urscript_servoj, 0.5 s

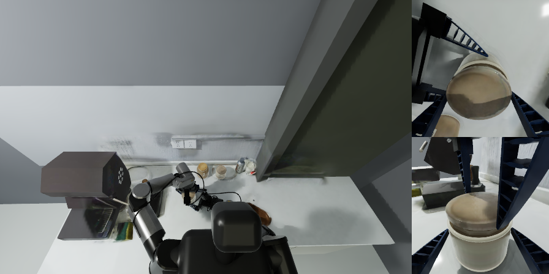R joints -26 -16 40 -74 62 -26 -12, 392 153 46, 37 92 -16, 93 -37 0, 100. L joints -86 59 -82 -96 -89 -74 28, 403 172 97, 0 0 -100, -7 100 0, 95. Camera -71 74 1200, 67 -2 -74, -2 -100 1
servoj([-0.4452, -0.2735, 0.7019, -1.2857, 1.0895, -0.4559, -0.2050]) # right
rq_move(3) # right
servoj([-1.5013, 1.0242, -1.4225, -1.6818, -1.5599, -1.2945, 0.4966]) # left
rq_move(15) # left

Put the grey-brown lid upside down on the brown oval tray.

servoj([-0.4379, -0.2991, 0.7096, -1.3199, 1.0925, -0.4470, -0.1826]) # right
rq_move(0) # right
servoj([-1.5040, 1.0559, -1.3780, -1.6585, -1.4635, -1.3047, 0.5863]) # left
rq_move(44) # left
